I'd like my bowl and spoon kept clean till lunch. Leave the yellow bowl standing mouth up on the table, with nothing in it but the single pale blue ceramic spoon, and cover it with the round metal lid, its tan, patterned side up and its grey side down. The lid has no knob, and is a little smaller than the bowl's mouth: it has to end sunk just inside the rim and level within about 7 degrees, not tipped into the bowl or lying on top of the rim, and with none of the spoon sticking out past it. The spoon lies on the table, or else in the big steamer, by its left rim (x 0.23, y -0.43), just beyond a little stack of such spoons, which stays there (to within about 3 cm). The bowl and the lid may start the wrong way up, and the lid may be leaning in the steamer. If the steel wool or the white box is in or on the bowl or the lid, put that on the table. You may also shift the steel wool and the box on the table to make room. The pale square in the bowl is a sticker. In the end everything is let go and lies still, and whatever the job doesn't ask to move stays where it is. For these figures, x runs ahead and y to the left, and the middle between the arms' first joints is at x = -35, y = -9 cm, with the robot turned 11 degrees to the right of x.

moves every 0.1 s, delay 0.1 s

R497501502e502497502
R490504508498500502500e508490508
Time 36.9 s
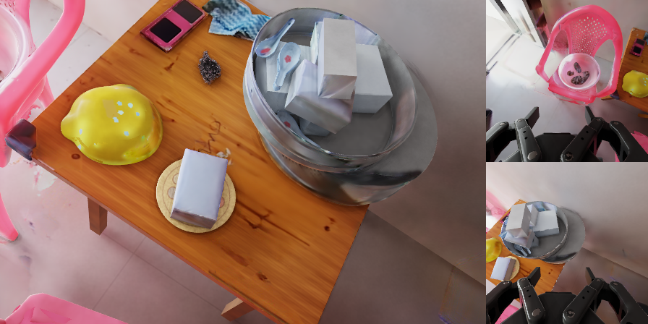C560 R635611328503587549600499495088e614566179 L369616340502590544600500495088e382565192

R478508516496500504500e517480518
R466511525494500505500e524470530
R455515529492500506500e526465539
R444521530491501506500e525464549
R434527530490501505500e520464558
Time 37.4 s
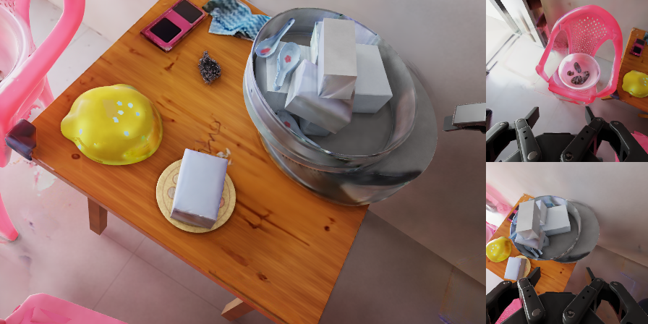C560 R619618337496592539600506494088e622555192 L369616340502590544600500495088e382565192

R424532526489501504500e513467566
R417538520488501503500e504471572
R413543512488501502500e494477573
R410548502489501500500e483484571
R412550492489501498500e474491566
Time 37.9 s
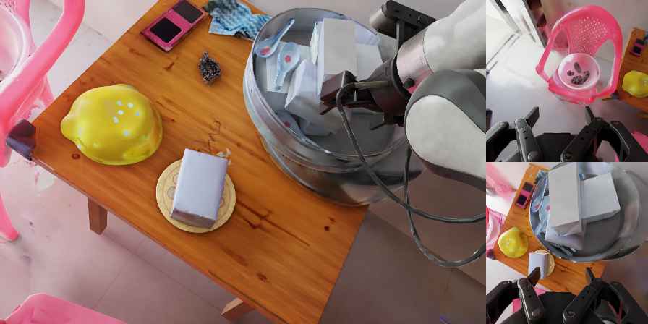C560 R577639345492598518599510491088e624541226 L369616340502590544600500495088e382565192

R418551484490502497500e467497558
R427549478492502497500e464503549
R439545475494501497500e465506537
R452538475495501497500e469507527
R466528481496501498500e476507519
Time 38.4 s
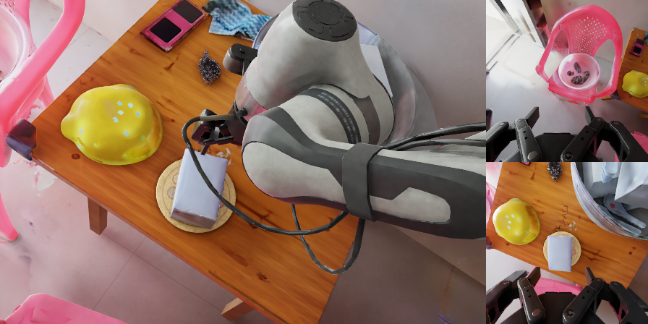C560 R538665333499600503599502488088e608540252 L369616340502590544600500495088e382565192

R480515489e486505511
R493504497e495501503
hold
hold
hold
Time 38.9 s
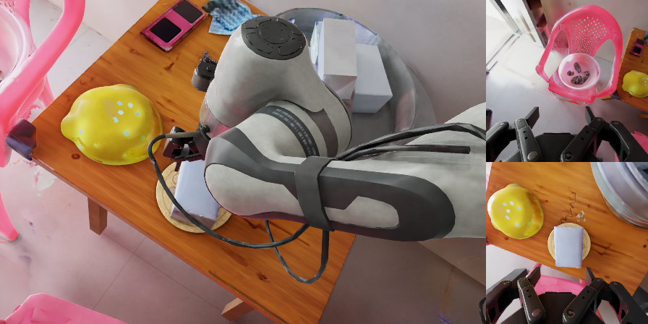C560 R531671329500600500599500487088e602542257 L369616340502590544600500495088e382565192

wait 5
R501504501
R502507502
R504516505500501500500
R505523508
R506527510499501500500
R506526510
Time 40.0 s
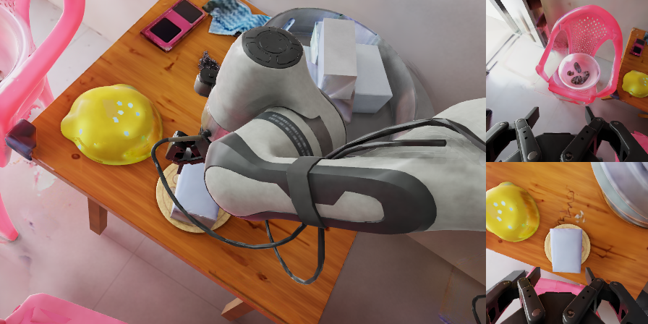C560 R533678331500600500599500486088e599543260 L369616340502590544600500495088e382565192

R503523507500501500500
R501523504
R500518501
R500513501
R500506501
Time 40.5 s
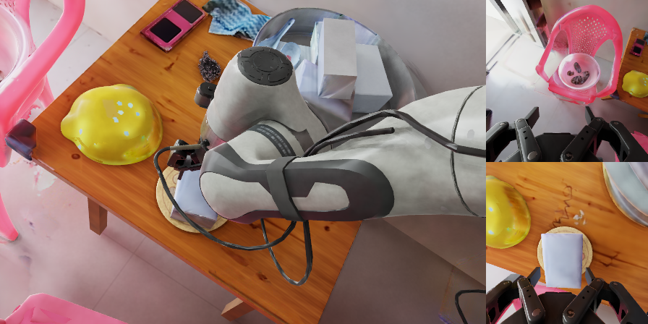C560 R535689333500600499599500485088e594546267 L369616340502590544600500495088e382565192

R500505501
R500507501
R500511501
R500514501
R500516501
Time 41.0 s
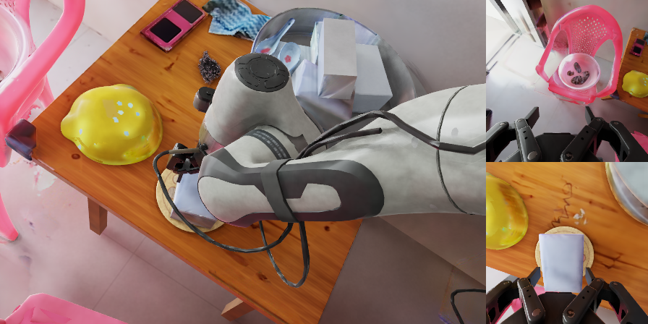C560 R535693333500600499599500485088e593548269 L369616340502590544600500495088e382565192

R499515501
R499515501
R499510502
R499507502
R499503501
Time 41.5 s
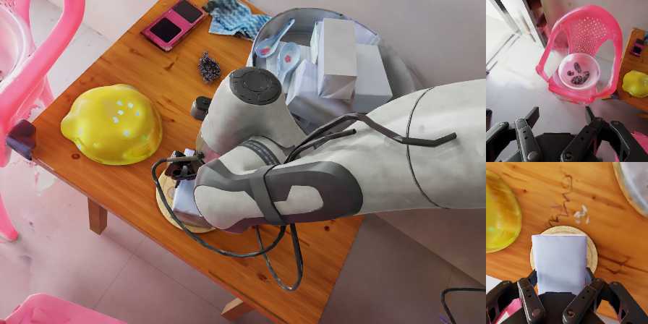C560 R535699333500600499599500485088e590550272 L369616340502590544600500495088e382565192

hold
R500501501500500500460
R500501501500500500460
R500501501500500500460
R500502500500500499460
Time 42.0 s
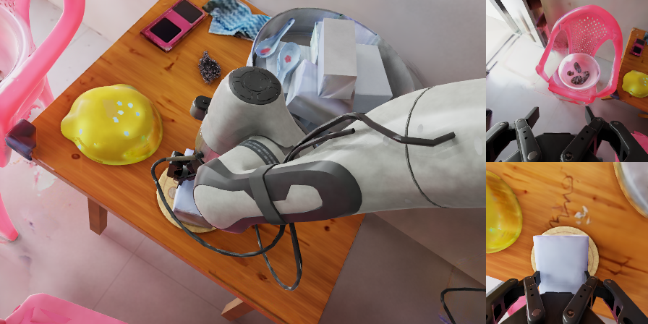C560 R535699333500600500599500485076e590550272 L369616340502590544600500495088e382565192

R500502500500500499460
R500502500500500499460
R501497500
R501492500
R500480500
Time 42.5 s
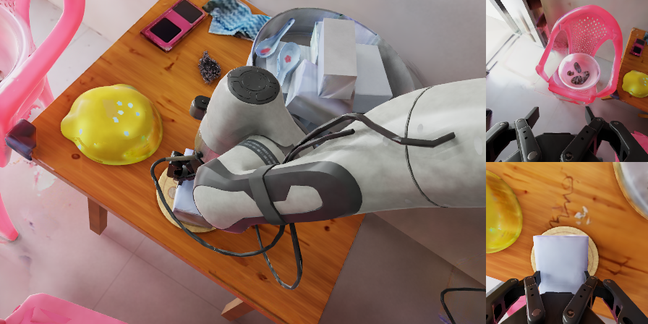C560 R535699333501600499599499485076e590550272 L369616340502590544600500495088e382565192

R500469500
R500472500
R500482499
R500494500
R500496500
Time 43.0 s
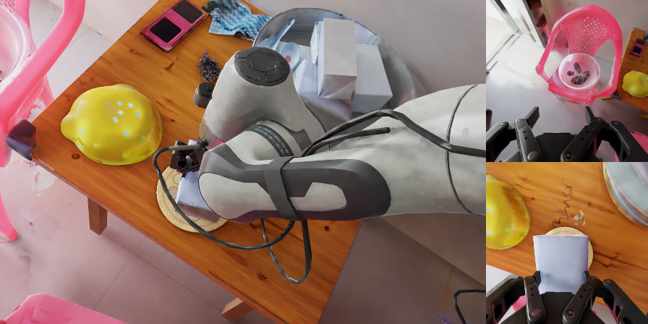C560 R535690333501600499599499485076e594547267 L369616340502590544600500495088e382565192

R500496500
R500497500
R500497500
R500498500
hold
hold
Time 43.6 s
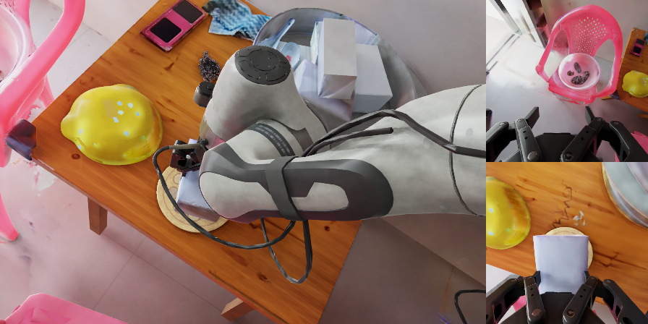C560 R535689333501600500599499485076e595546266 L369616340502590544600500495088e382565192

hold
R504500497500502500490
R507500495500504500490
R516500490500507501490
R521501487500510501490
R527502484500512501490
R526502484501513500490
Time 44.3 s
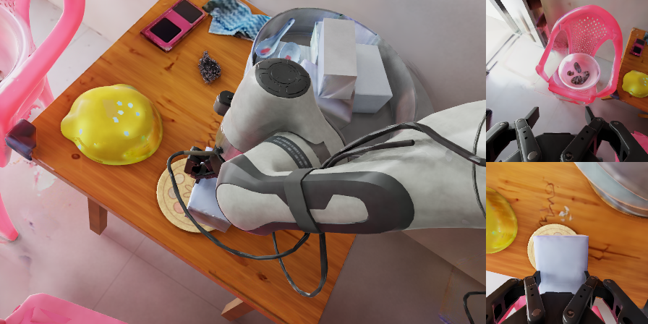C560 R543689329501600499596499472076e598544263 L369616340502590544600500495088e382565192

R526502485501513500490
R526502484501512500490
R527501485500512501490
R527501485500513500490
R526501485500513500490
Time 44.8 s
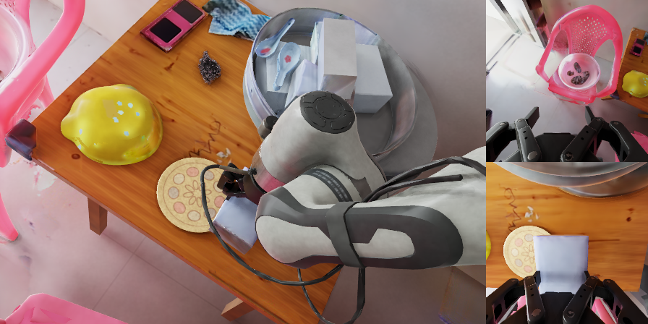C560 R557690321501600499586499450076e606541256 L369616340502590544600500495088e382565192

R526502485501512500490
R525504486501511500490
R524506488501511500490
R514513493501507500490
R508519497501503501490
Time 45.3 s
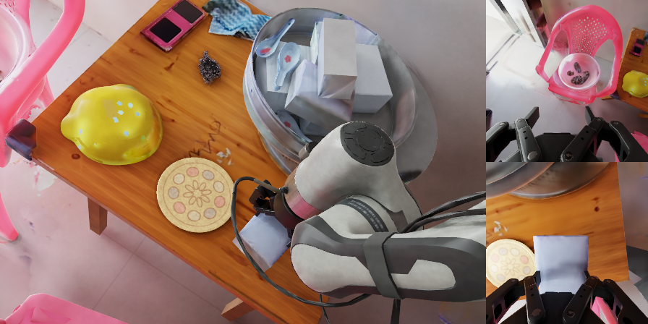C560 R569692313501600499574499433076e611539250 L369616340502590544600500495088e382565192

R502521500
R500519501
R498511502
R499507502
R499503502
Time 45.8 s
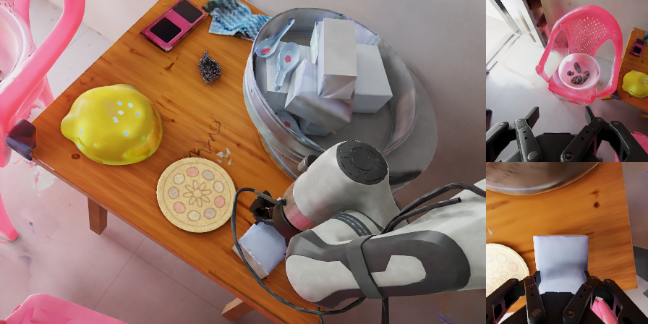C560 R571701312500600500573499431076e607541257 L369616340502590544600500495088e382565192

hold
R499500501500500500514
R499500501500500500513
R500500501500500500513
R500501500500500500506
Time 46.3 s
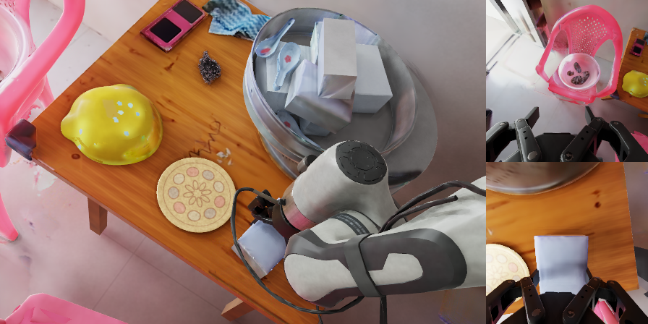C560 R571701313500600500573500431086e606541257 L369616340502590544600500495088e382565192

R500495500
R500488500
R500472500
R502462499
R503455499500500499460
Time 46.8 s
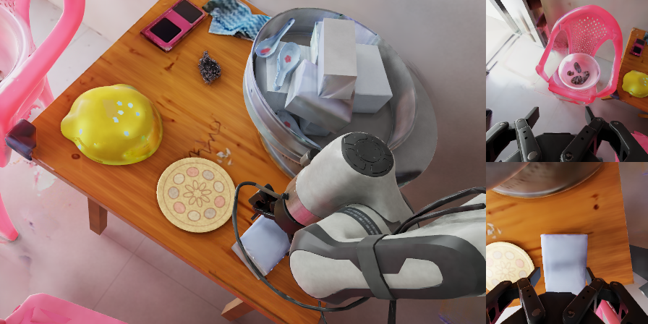C560 R570693313500600500573500431088e611540251 L369616340502590544600500495088e382565192

R503455499500500499460
R502467500500500499460
R501478500499500500460
R501493500500500500460
R501497500500500500460
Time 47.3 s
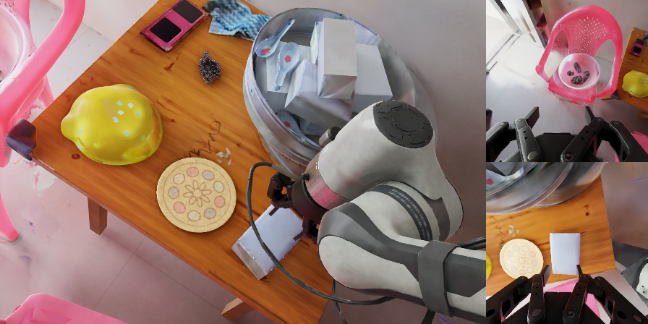C560 R570676313500600499573499431051e623539234 L369616340502590544600500495088e382565192

R502500499500500500460
R501500500500500500464
R501500500500500500474
R501500500500500500483
R501500500500500500493
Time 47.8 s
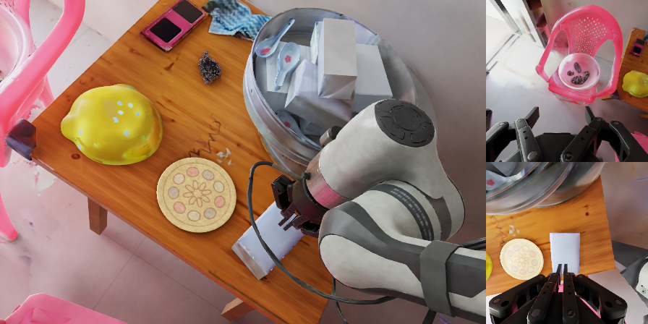C560 R570676313500600499573499431004e623539234 L369616340502590544600500495088e382565192

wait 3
R499499502e499500501
R496498506500497500500e497499504
R492496512501493500500e494499509
R488495519501491499500e489498516
R484494524501488499500e486499521
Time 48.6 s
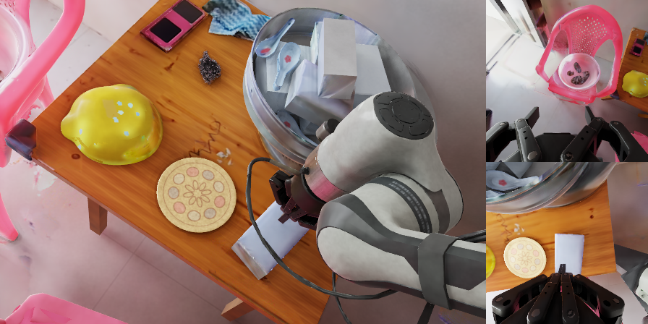C560 R569675316500600501577500437001e622539236 L369616340502590544600500495088e382565192

R481493529501485499500e484499525
R478493534502483499500e482500527
R476493538502481499500e479502530
R473494541502479498500e477504533
R471495544502478498500e475506534
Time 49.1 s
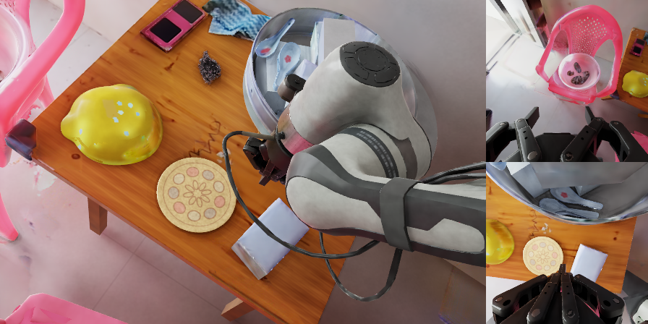C560 R557670332500600505593501464001e613539248 L369616340502590544600500495088e382565192

R469497546502476497500e473509535
R469499547503475497500e471512535
R467500548503474497500e470514535
R466502547503473496500e469517534
R465505547503473495500e468521534
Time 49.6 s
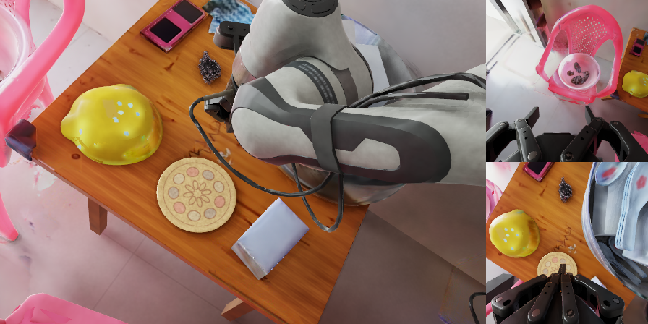C560 R541669356501599511599498512001e599545264 L369616340502590544600500495088e382565192

R464508546504472495500e468524532
R465510544504472494500e469526530
R466510541503473494500e469528527
R466511539503474493500e470530525
R466513535503474493500e471531522
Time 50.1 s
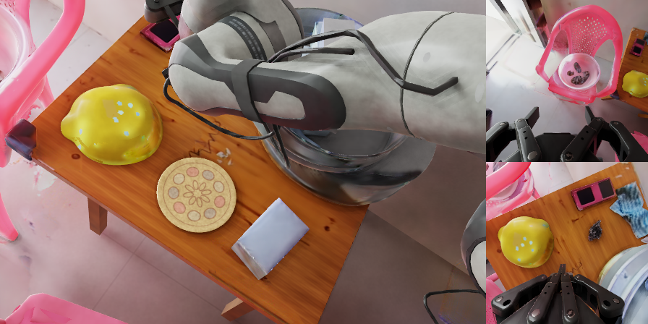C560 R522673378503598518579487560001e584557279 L369616340502590544600500495088e382565192

R468515531504475493500e474532519
R470515528503476493500e476531516
R472514525503478494500e479531514
R474514521503480494500e480530512
R477513516503481494500e483527509
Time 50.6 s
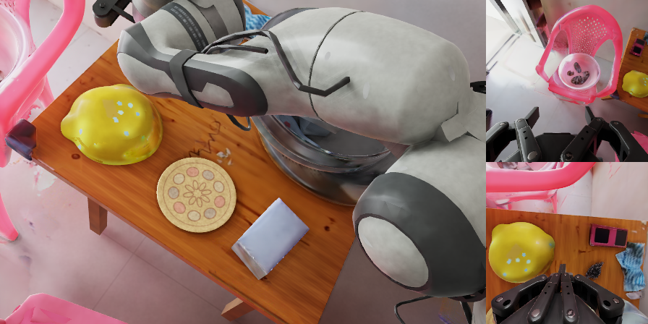C560 R506680392504597525542475587001e572572288 L369616340502590544600500495088e382565192

R480512513502483494500e485525507
R483510511502487495500e488522506
R486509509502490496500e490519505
R490507506502492497500e493514503
R494504504501496498500e495509502
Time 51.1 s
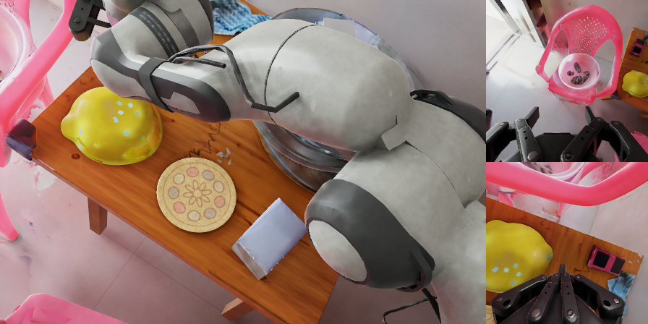C560 R497686397504595530516470594001e566583291 L369616340502590544600500495088e382565192

R498501503e498504501
R500501501
hold
hold
hold
hold
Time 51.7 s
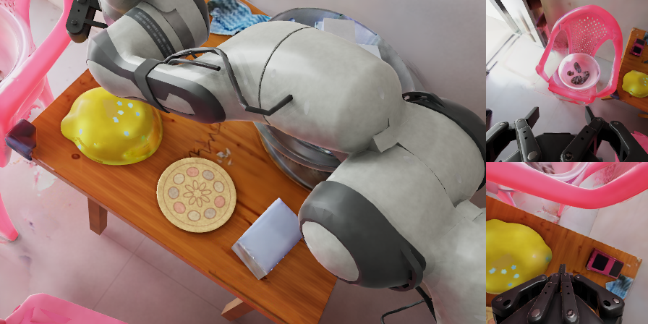C560 R496686398504595530514469594001e565584292 L369616340502590544600500495088e382565192

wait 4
R500504500
R499508500
R498517500500499500500
R498522499
R498525499
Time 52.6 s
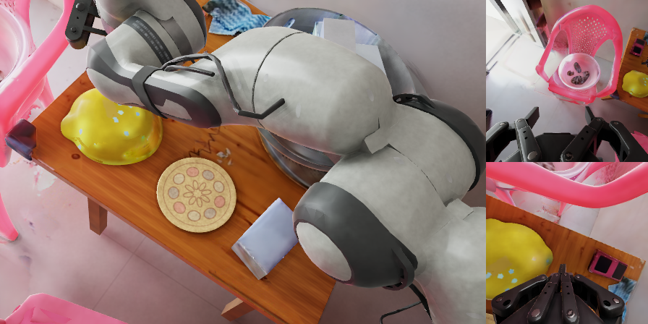C560 R495691397504595530513469594001e564587292 L369616340502590544600500495088e382565192

R498523499500499500500
R498518498
R499514497
R498508493
R499505490
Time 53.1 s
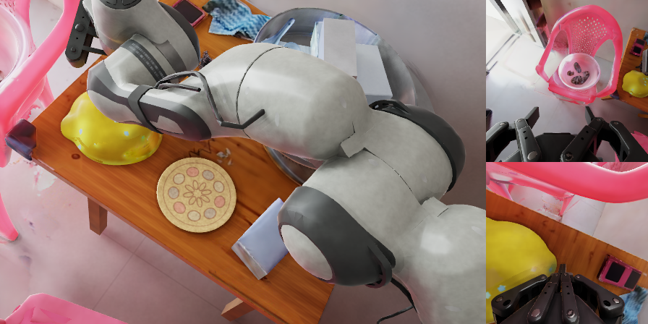C560 R495702396504595531512469594001e562591293 L369616340502590544600500495088e382565192

R498502485
R499499482
R499498478
R499499475
R498500472
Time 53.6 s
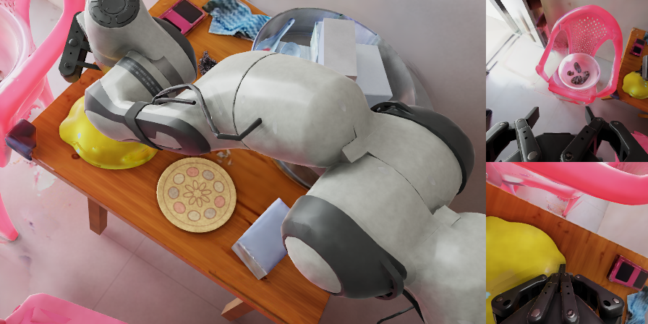C560 R493703388504595530512469594001e562587290 L369616340502590544600500495088e382565192

R498500471
R498499470
R499499471
R498499471
R498500472
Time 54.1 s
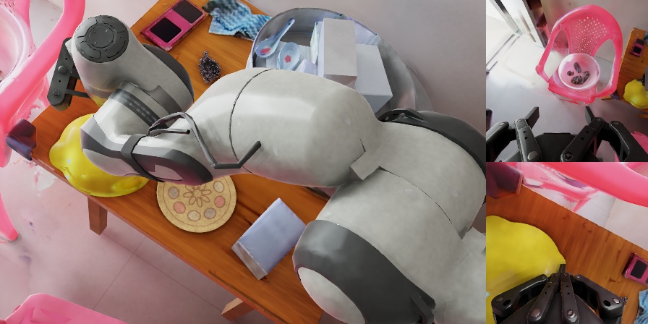C560 R491703373504595530512469594001e561579282 L369616340502590544600500495088e382565192

R499500475
R500499479
R501499487
R501499492
R501495498
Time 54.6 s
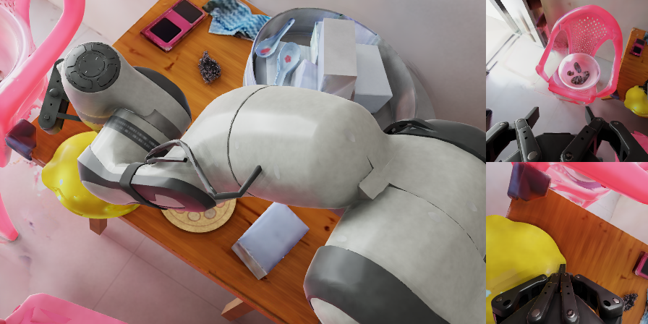C560 R490703362504595531512469594001e561575277 L369616340502590544600500495088e382565192

R501490499
R501477500
R502468500
R501468494503499499540
R501475487506499499540
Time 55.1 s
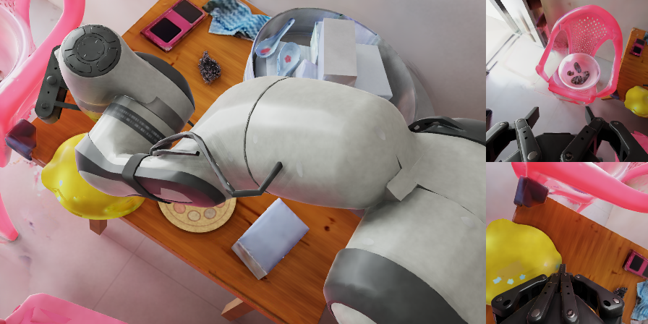C560 R490692363504595532512468594002e563570274 L369616340502590544600500495088e382565192

R499488475512499498540
R499493470516498498537
R499497467519498498528
R499497467518499499519
R499495470518499498510
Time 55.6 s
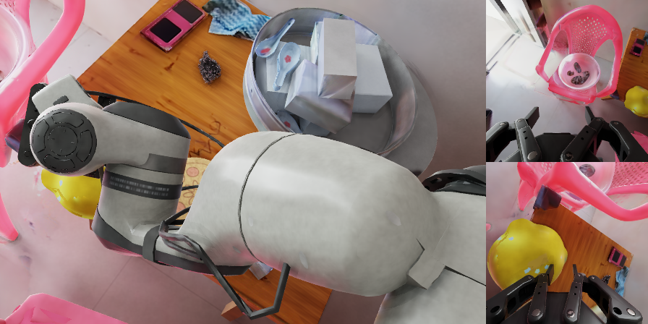C560 R488687349505584554507446584045e561564258 L369616340502590544600500495088e382565192

R498495470518498498500
R499501470518499498500
R499505469516500499500
R500508471515500499500
R499508472515500499500
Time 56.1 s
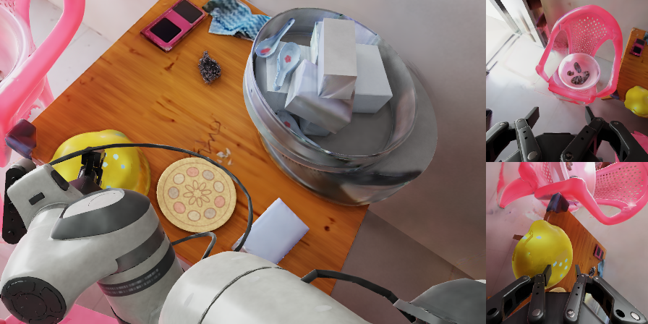C560 R487687333506563577504422563051e556567237 L369616340502590544600500495088e382565192

R500510472514500499500
R499509475512500499500
R499505483508500499500
R500503489506501499500
R500504490506501500500
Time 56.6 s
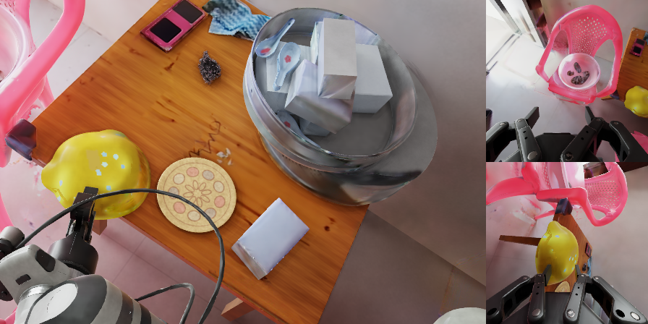C560 R486691320506545589502411545051e552575221 L369616340502590544600500495088e382565192

R501505488506501500500
R500505488505500499500
R501503492
R501502496502501500500
R502503495502501500500
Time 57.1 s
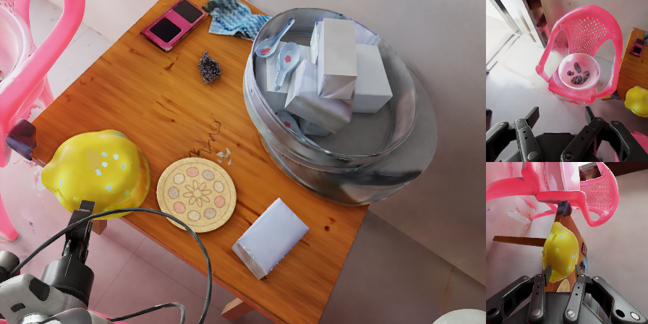C560 R486692315506538592502408538051e551579216 L369616340502590544600500495088e382565192

R501503493503500499500
R501503492503500499500
R501502495
R501502498
hold
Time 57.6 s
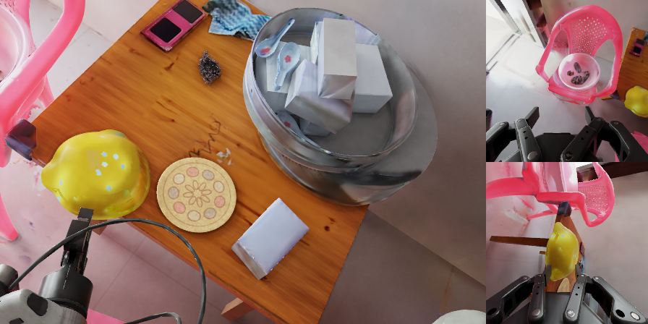C560 R485693312506534594502406534051e551581213 L369616340502590544600500495088e382565192

R502501501
R502501500
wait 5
R500503501503500500500
R500505501506500500500
R499513502512500499500
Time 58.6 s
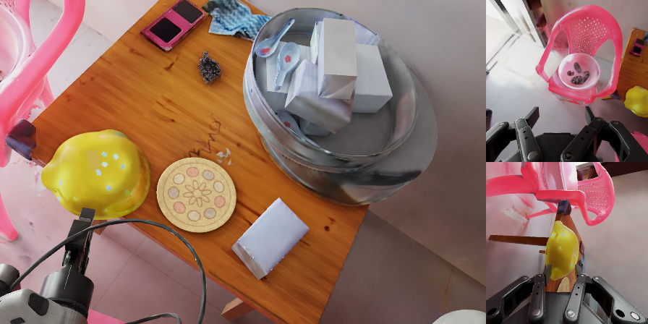C560 R486694313507532594502405532051e550584213 L369616340502590544600500495088e382565192

R499517501516500499500
R499519502518500499500
R498518502518499499500
R497511502513499500500
R498509501508500500500
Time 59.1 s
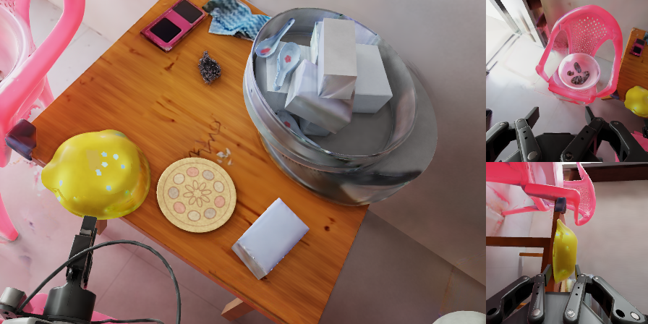C560 R487703314507504600499400504051e545604206 L369616340502590544600500495088e382565192

R498501503
R498499505
R499500512
R499500517
R499499519
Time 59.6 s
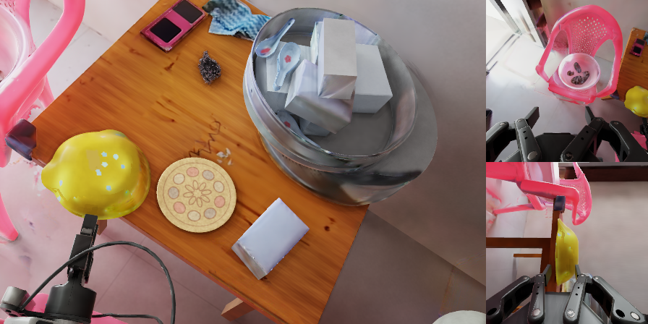C560 R487704317508500600499400500051e544610206 L369616340502590544600500495088e382565192

R499498517
R498492510
R499489506
R499484502
R499480502
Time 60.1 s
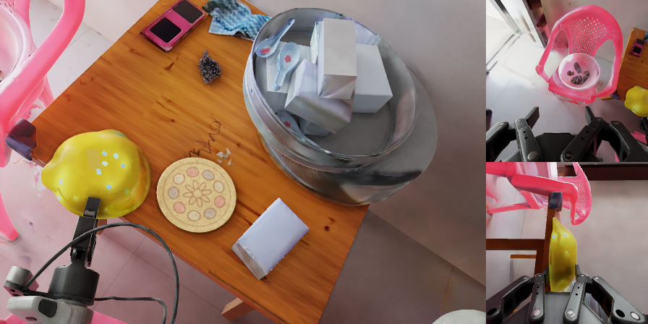C560 R487701323508500600499400500051e543609209 L369616340502590544600500495088e382565192

R499477503
R500476504
R500475506500499500494
R499474507500499500494
R499474509500499500495
